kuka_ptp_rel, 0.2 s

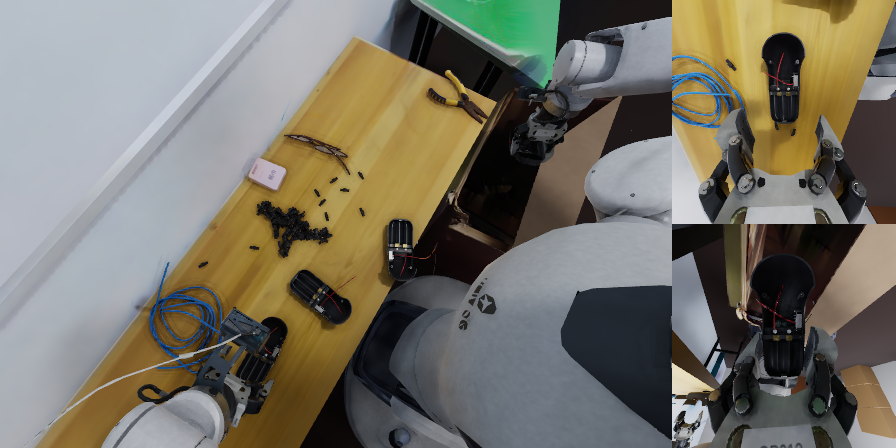R joints -52 41 7 -121 58 37 38, 94 -490 -29, -7 16 -98, -92 -39 0, 57. L joints 52 -25 -50 -114 8 -49 -81, 354 243 76, 3 -34 -94, -100 -8 0, 88. Camera 247 128 752, 17 -27 -95, -85 -53 0

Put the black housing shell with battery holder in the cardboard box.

R: PTP_REL {A1 0.00, A2 0.00, A3 0.00, A4 0.00, A5 0.06, A6 0.08, A7 -0.04}
R: GRIP(96.5)
L: PTP_REL {A1 1.27, A2 -0.81, A3 0.15, A4 0.21, A5 2.53, A6 -0.14, A7 1.35}
L: GRIP(87.7)
